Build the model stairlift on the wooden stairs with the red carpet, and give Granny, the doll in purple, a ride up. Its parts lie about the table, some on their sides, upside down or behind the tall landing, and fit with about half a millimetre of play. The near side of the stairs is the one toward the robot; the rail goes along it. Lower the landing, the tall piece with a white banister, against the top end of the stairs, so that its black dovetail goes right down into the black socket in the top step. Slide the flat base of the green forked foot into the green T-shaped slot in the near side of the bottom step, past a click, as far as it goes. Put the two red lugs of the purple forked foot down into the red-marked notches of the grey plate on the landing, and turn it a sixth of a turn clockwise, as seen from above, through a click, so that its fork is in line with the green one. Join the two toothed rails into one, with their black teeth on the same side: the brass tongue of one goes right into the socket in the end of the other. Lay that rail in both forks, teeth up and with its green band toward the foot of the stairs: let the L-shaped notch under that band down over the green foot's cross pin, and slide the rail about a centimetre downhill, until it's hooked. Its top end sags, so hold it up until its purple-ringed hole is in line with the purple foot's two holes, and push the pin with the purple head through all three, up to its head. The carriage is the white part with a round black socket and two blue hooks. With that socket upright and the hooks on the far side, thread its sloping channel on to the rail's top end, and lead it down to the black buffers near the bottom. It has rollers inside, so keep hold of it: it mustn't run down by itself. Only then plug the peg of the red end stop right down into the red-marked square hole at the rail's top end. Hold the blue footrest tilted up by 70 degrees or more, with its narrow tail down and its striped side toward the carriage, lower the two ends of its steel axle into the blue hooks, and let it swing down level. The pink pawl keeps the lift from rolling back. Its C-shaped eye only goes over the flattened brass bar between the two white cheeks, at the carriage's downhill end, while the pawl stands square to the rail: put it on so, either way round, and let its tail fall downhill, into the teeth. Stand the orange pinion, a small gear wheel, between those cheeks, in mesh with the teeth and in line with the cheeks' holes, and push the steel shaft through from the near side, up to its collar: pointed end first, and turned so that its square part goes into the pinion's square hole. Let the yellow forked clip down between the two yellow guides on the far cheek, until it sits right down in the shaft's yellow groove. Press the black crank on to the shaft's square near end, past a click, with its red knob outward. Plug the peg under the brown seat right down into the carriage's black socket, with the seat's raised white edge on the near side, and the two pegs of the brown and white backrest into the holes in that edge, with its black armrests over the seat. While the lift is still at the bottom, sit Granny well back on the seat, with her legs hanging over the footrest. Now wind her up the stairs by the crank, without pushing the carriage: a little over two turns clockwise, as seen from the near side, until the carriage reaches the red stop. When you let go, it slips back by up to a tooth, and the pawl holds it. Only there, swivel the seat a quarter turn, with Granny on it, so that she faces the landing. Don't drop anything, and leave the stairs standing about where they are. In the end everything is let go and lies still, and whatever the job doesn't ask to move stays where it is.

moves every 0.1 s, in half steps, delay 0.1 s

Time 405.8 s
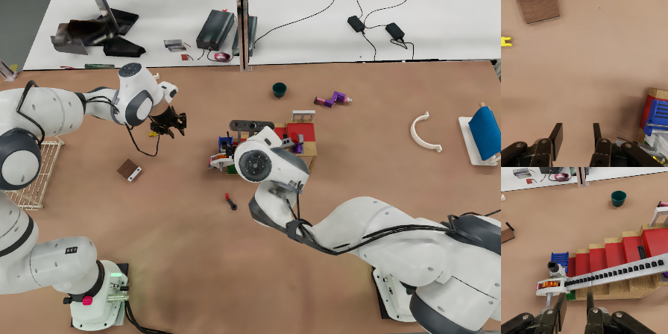C564 R498727383495582557600506500026e591644273 L427768419520598500597480515038e367642329

R566470526487488494500 L463512508511538502500
R567476529487488494500 L463514508511538502500
R566480531489488495500 L463514508510536503500
R565486532489488495500 L463514508510536503500
R564490534489488495500 L465512507510538503500
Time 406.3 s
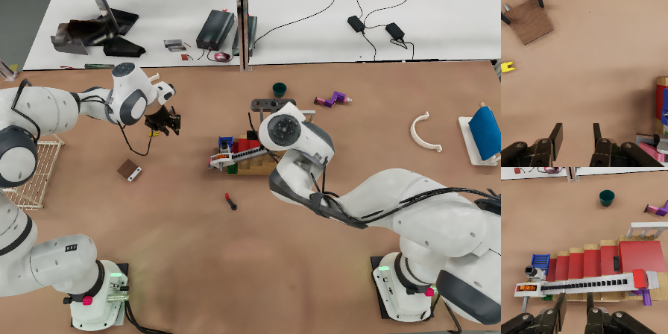C564 R514722391495587549600503505026e601638279 L421769422519598501598481493038e364642330

R562494533489490495500 L465512507511538502500
R561494535490490497500 L466510510509538501500
R561492535489490498500 L464512509509538501500
R560490536489490498500 L463512510511538502500
R560488536489490498500 L465512511511538502500
